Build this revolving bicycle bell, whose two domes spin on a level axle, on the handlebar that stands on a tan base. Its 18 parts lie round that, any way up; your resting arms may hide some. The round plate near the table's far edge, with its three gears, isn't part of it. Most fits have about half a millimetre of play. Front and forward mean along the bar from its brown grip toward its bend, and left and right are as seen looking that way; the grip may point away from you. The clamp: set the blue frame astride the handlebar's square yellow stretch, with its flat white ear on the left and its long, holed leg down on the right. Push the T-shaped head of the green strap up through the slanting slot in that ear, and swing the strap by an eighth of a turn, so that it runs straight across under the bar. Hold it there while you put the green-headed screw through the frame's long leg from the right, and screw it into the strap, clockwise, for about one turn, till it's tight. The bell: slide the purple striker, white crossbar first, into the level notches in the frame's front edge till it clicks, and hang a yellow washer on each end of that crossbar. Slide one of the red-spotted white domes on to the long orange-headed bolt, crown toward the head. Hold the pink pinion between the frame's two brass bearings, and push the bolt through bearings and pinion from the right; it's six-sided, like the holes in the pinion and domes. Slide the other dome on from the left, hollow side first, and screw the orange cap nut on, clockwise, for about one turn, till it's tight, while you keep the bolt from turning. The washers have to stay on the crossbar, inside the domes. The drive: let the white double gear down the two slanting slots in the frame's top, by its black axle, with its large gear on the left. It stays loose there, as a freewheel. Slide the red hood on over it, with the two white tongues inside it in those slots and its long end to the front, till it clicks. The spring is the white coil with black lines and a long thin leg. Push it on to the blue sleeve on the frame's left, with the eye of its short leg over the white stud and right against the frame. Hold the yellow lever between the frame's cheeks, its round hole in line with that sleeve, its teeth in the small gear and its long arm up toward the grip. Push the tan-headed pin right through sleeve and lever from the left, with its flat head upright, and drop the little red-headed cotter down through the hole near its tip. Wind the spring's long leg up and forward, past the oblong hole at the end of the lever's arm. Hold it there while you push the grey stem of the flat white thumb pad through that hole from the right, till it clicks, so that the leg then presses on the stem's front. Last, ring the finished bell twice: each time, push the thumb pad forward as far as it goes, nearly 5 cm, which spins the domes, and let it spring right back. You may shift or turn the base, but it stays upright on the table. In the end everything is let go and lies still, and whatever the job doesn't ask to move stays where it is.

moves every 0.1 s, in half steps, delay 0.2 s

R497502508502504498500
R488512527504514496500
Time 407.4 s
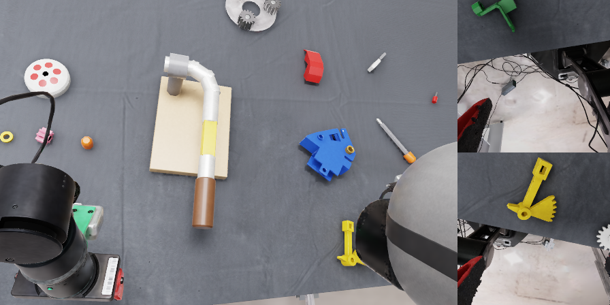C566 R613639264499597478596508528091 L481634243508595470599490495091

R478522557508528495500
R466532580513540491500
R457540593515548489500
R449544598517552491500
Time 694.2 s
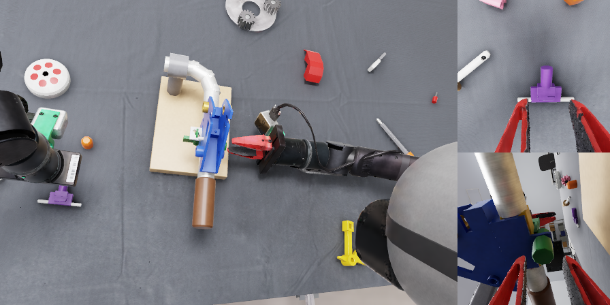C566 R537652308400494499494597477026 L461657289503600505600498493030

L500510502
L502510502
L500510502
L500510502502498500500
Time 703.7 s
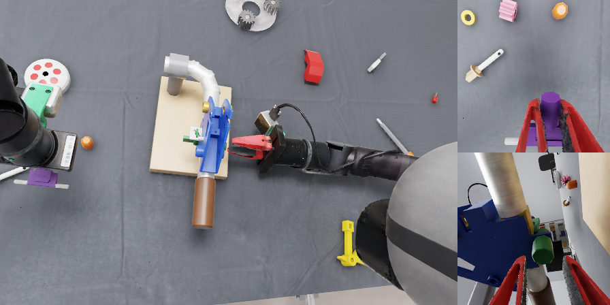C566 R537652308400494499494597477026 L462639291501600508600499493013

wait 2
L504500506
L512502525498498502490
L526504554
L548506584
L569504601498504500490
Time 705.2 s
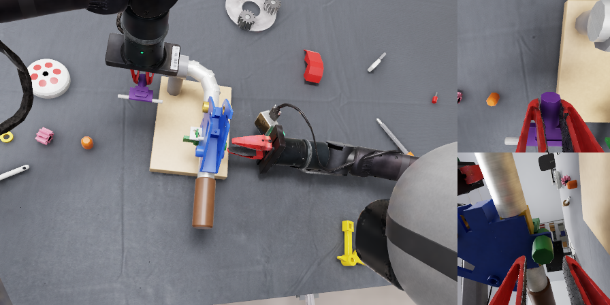C566 R537652308400494499494597477026 L502638334500600502600500496013

L620486525
L593488515
L560492506498502500490
L530496502
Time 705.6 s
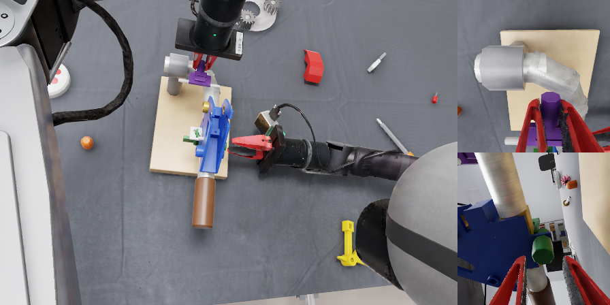C566 R537652308400494499494597477026 L525635340500600502600500493013

L508500503
hold
hold
hold
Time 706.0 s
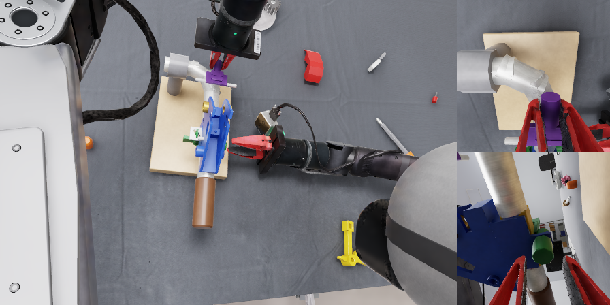C566 R537652308400494499494597477026 L528635341500600501600500493013

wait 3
L499502492
L497502484
L497504482
L495504484
L495502486
L497502486
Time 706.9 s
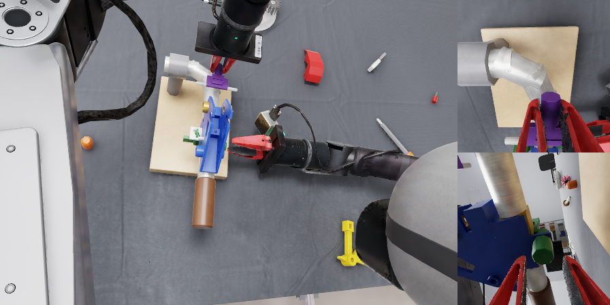C566 R537652308400494499494597477026 L528634338500600501600500493013

L497502488
L497504488
L497504488
L497504490
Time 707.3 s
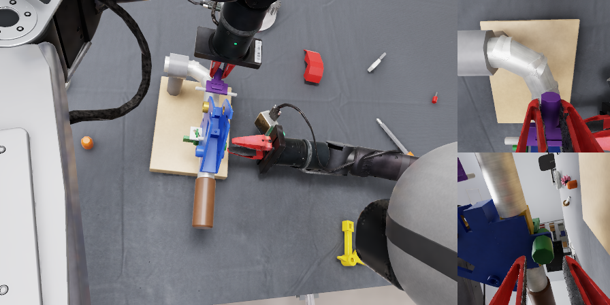C566 R537652308400494499494597477026 L528634335500600501600500493013

L499504492
L499504492
L499504492
L496504496
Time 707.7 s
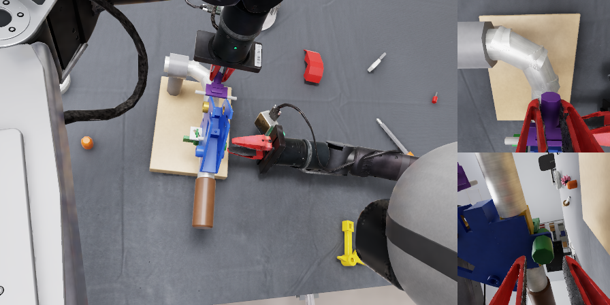C566 R537652308400494499494597477026 L528634333500600500600500493013

L496504496
L496504496
L498504494
L498504494
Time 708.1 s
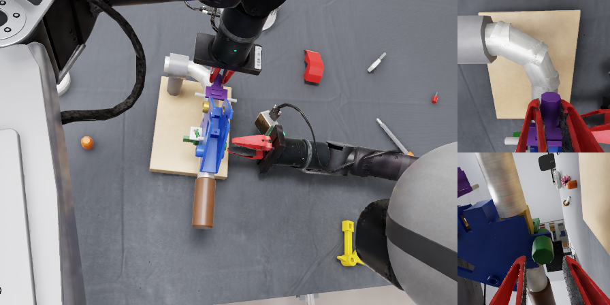C566 R537652308400494499494597477026 L528634332500600500600500493013

L498504496
L498504496
L496504496
L498504494
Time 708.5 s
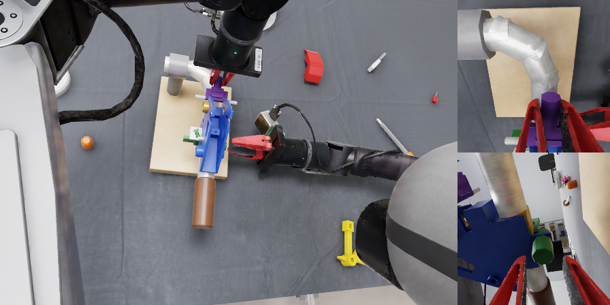C566 R537652308400494499494597477026 L528634331500600500600500493013

L496504496502498500490
L498504496
L498504498
L498504500
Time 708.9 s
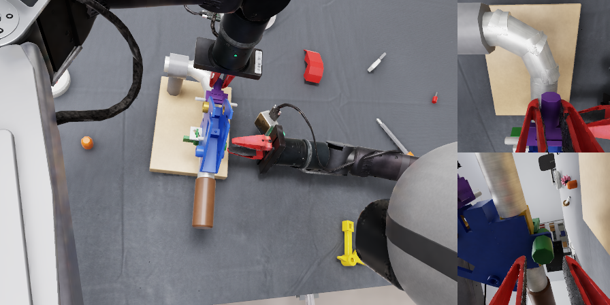C566 R537652308400494499494597477026 L528634330500600500600500494013

L498504500
L498504500
L498504502
hold
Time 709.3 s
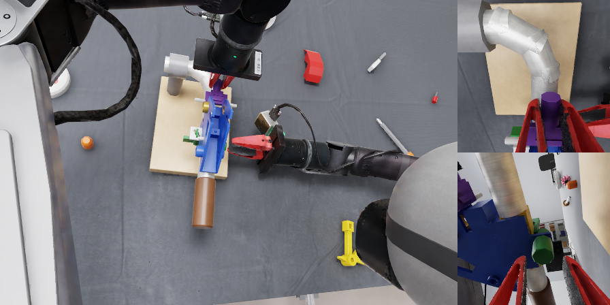C566 R537652308400494499494597477026 L528634330500600501600500494013

hold
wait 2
L504498502502498498490
L506494506
L502494504
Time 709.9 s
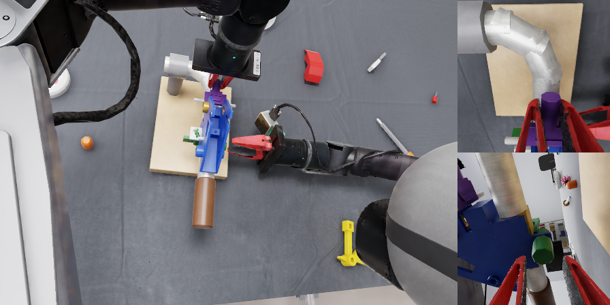C566 R537652308400494499494597477026 L528635330500600501600500494013

L504496502
L504496502
L504496502
L502496502
L502496502
L502498502
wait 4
L500502494
L501504488500500498490
L501504486
L497504488
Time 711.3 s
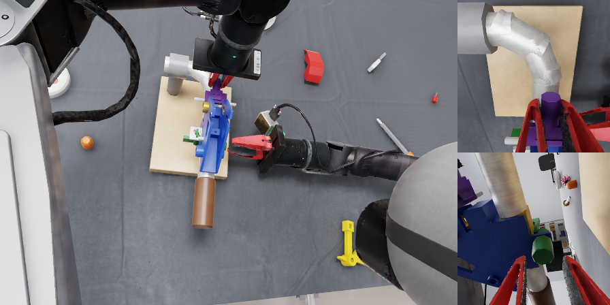C566 R537652308400494499494597477026 L528634330501600502600499495013

L497504488
L497504488
L497504486
L497504488
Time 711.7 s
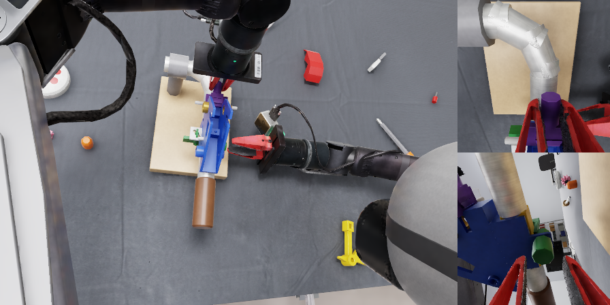C566 R537652308400494499494597477026 L528634328502600502600499495013

L497504488
L499504488
L499504488
L501504488
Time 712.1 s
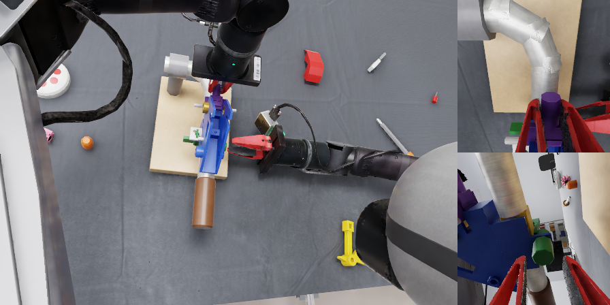C566 R537652308400494499494597477026 L528634327502600503600499495013

L501506488
L501506488
L501506488
L499506488
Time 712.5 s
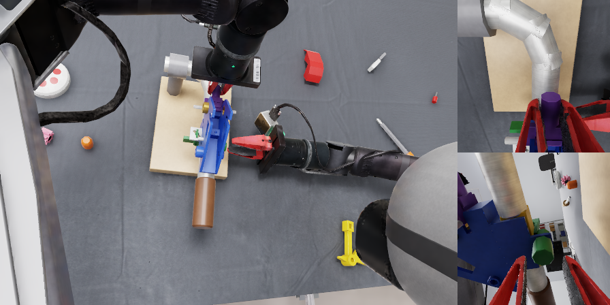C566 R537652308400494499494597477026 L527634326502600503600499495013

L501506486
L501506486
L501506484
L501506482
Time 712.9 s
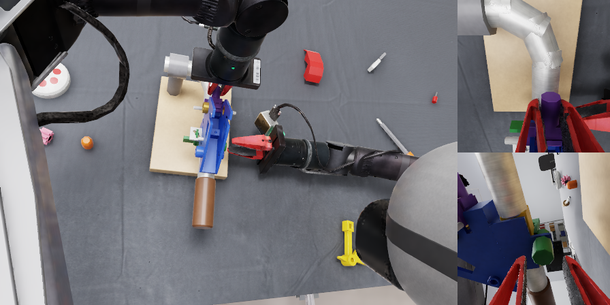C566 R537652308400494499494597477026 L527634326502600504600499495013

L501506480494502502490
L501506480494502502490
L501506482
L501506484
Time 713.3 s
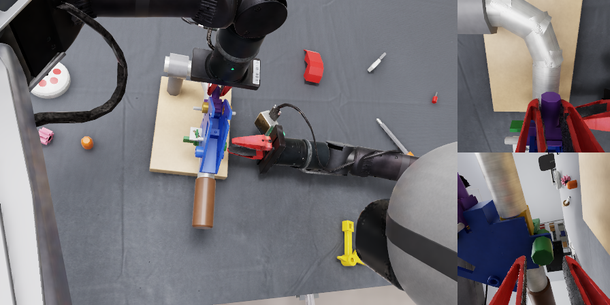C566 R537652308400494499494597477026 L527634326502600504600499495013

L501506486
L501506486
L501506488
L501504492
L500504494
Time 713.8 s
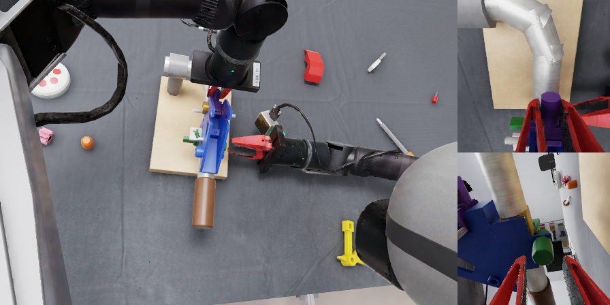C566 R537652308400494499494597477026 L527634324501600503600499495013

L500504496
hold
hold
hold
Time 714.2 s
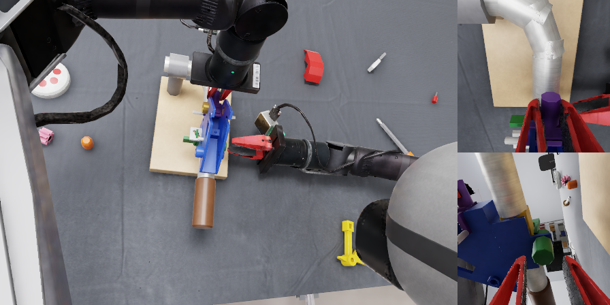C566 R537652308400494499494597477026 L527634324501600502600499495013

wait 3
L502500500500500500514
L502496502500500500507
L502496502
L499488508
L497476510
L497466508
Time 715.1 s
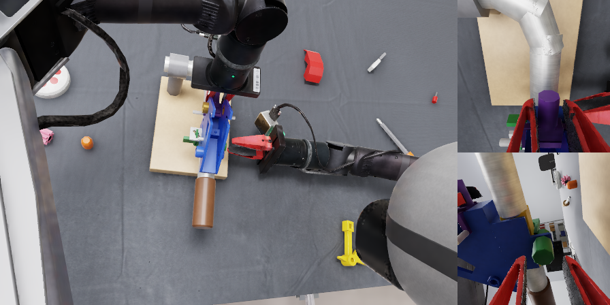C566 R537652308400494499494597477026 L528635323501600500600499495020

L495462510
L495464508
L495464508
L497464508
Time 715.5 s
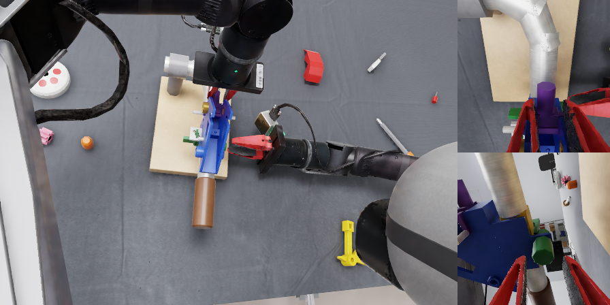C566 R537652308400494499494597477026 L528631323501600500600499494020

L497474508
L497484508
L498490506
L498490506
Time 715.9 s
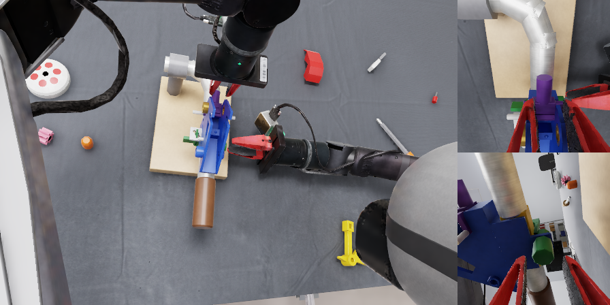C566 R537652308400494499494597477026 L528628323501600501600499494020

L496490506
L496490506
L498492504
L498496504
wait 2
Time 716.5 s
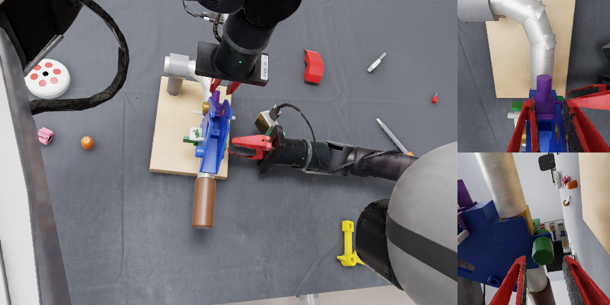C566 R537652308400494499494597477026 L528627323501600501600499494020

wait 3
L488504505500496498500
L455520515498486496500
L404542527496474494500
L353568529497462492500
L304588526496450494500
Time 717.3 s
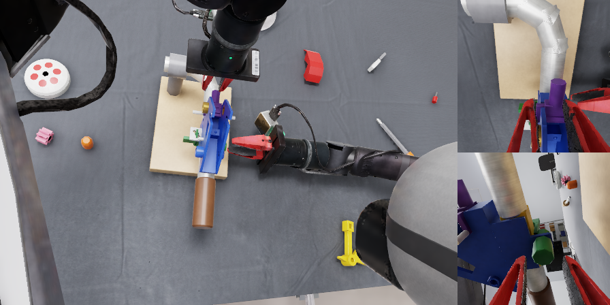C566 R537652308400494499494597477026 L520629325503600500600497502020

L267598507496444496500
L247602481498444500500
L239596455498444504500
L252584431497448508500
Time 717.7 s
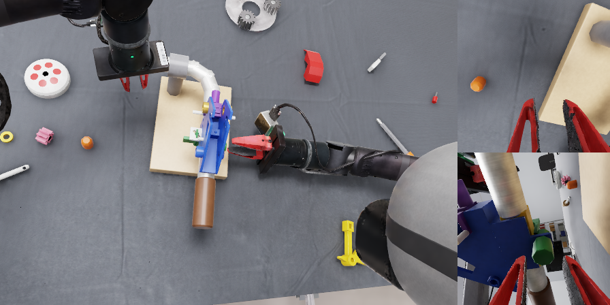C566 R537652308400494499494597477026 L480646328507600501593493535020

L281566422497456512500
L329548425497468510500
L393528450499480508500
L451514478500492504500
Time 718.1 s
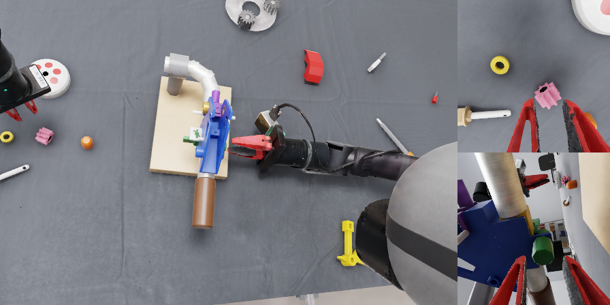C566 R537652308400494499494597477026 L439659314502600500579498561020

L488506497
L500506502
L500506500
L500504500
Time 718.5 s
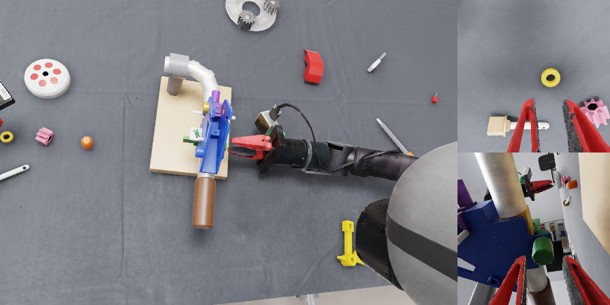C566 R537652308400494499494597477026 L432660311500600500576500564020

L502504500
L502504500
hold
hold
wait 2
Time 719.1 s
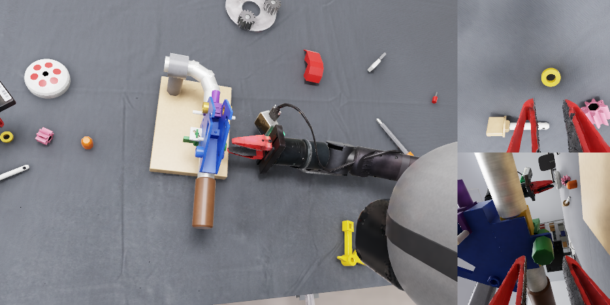C566 R537652308400494499494597477026 L433660311500600500577500564020

L502510504502502500519
L506518504500502500519
L506522502500502500511
L506520504
L502518502
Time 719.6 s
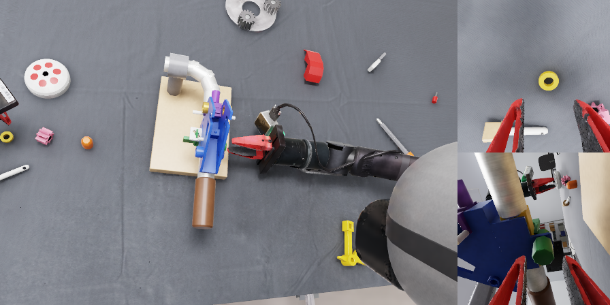C566 R537652308400494499494597477026 L433663312500600501577499563038

L500516502498502500500
L500516502
L502514502
L502512500
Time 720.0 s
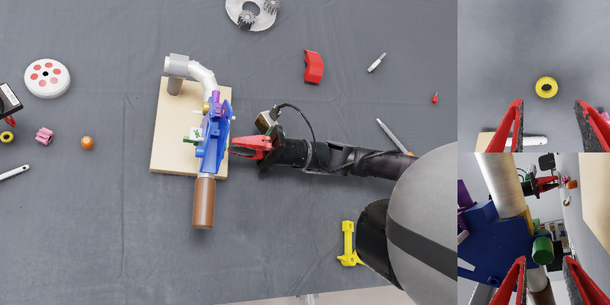C566 R537652308400494499494597477026 L433666313500600500578499562039

L500512500
L500510500
L500510500
L500508502
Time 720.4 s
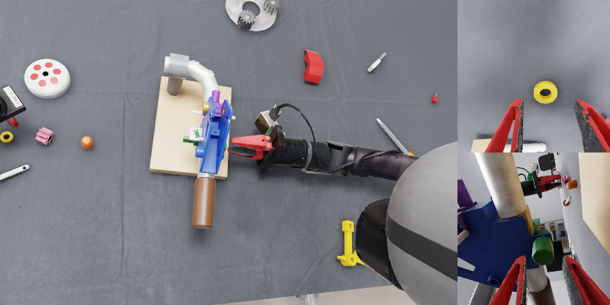C566 R537652308400494499494597477026 L434668313501600500578499562039

L500508502
L500506502
L498506500
L498506500
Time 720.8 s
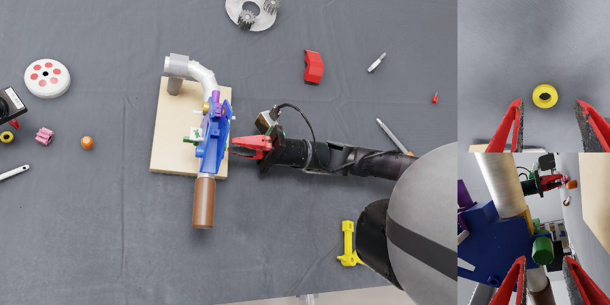C566 R537652308400494499494597477026 L434670313501600500578499562039

L498506500
L500506500
L500506500
L498506500
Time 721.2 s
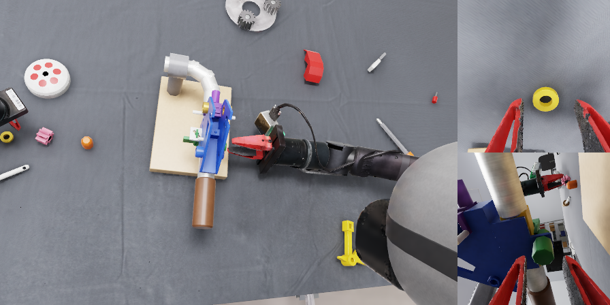C566 R537652308400494499494597477026 L434671313501600500578499562039

L498504500
L498504500
L498506502
L500506500
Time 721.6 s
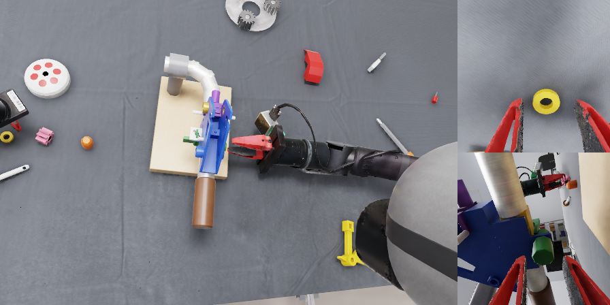C566 R537652308400494499494597477026 L434672313501600500578499562039

L500506500
hold
hold
hold
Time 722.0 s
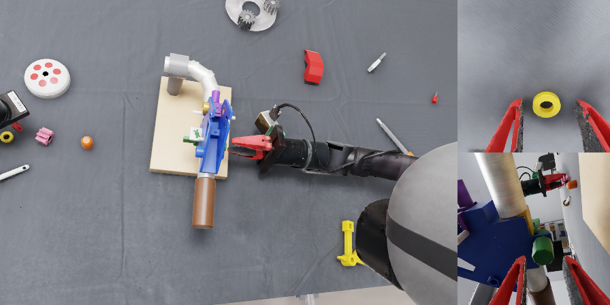C566 R537652308400494499494597477026 L434673313501600500578499562039

hold
L498500500500502500461
L500500500500502500461
L500500500500500500476
L500500500500500500479
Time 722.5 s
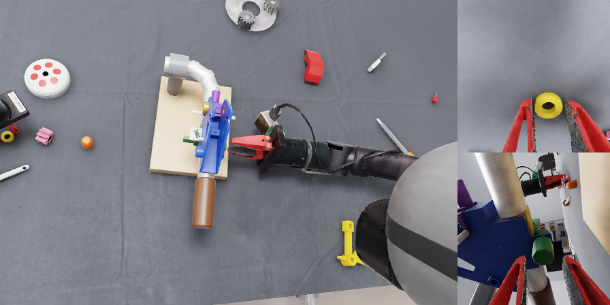C566 R537652308400494499494597477026 L434673313501600500579499562021

L500500500500500500480
L500500500500500500480
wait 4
L500488500
L500476500
L498466500
L496462500
L496464498
